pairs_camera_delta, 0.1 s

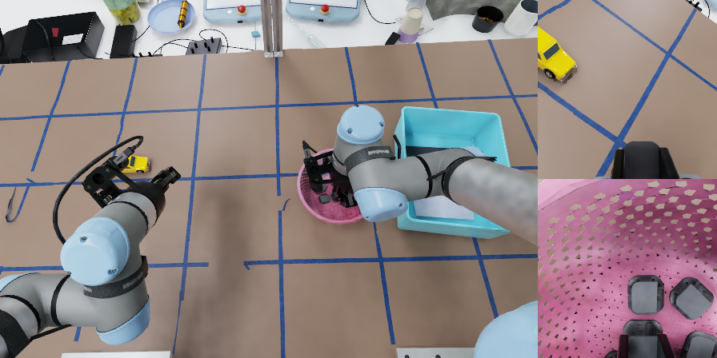R 180 38 827, 5 42 91, -20 -88 42, 23. L -231 -1 697, -3 -34 94, 78 -60 -19, 25. Camera 806, -5 -42 -91

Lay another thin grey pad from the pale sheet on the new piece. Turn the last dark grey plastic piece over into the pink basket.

R: position x=-1 y=+1 z=+3 rotation rx=+0.0 ry=+0.0 rz=+0.1 grip=-10 | L: position x=+23 y=+2 z=-7 rotation rx=+6.3 ry=+0.0 rz=+5.8 grip=-25
